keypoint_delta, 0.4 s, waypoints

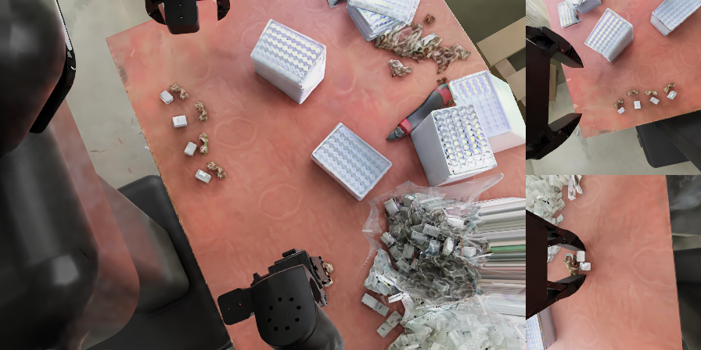R 90 939 58, 26 96 6, -36 4 93, 53. L -132 819 527, 0 100 0, -100 0 -10, 94. Camera 952, 0 96 27, 100 0 0

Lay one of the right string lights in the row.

R499477499491502506499500496 L500500500505500500496500499
